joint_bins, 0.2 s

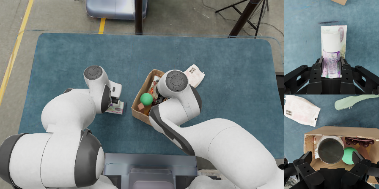R joints -2 -13 28 -151 -2 155 98, 439 -51 203, 28 2 -96, -87 43 -25, 85. L joints -6 4 2 -151 -3 154 54, 422 223 77, -2 -2 -100, -99 16 2, 30. Camera 73 56 1139, 34 -1 -94, 0 -100 1

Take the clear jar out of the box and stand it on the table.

128 128 128 128 127 128 128 255 129 128 127 129 129 127 127 0
